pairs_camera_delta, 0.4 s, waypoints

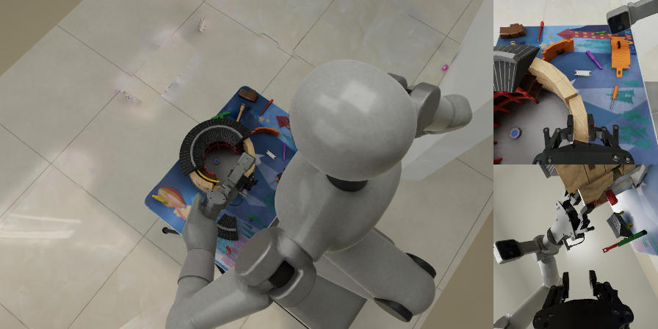R 118 47 1320, -91 40 -13, 17 64 75, 30. L 3 32 1379, 41 -36 84, 82 54 -17, 20. Camera 1431, 0 -30 -95

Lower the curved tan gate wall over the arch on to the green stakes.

R: position x=+0 y=+0 z=+0 grip=-1 | L: position x=-4 y=+0 z=-2 rotation rx=-1.4 ry=-0.7 rz=+0.2 grip=-20
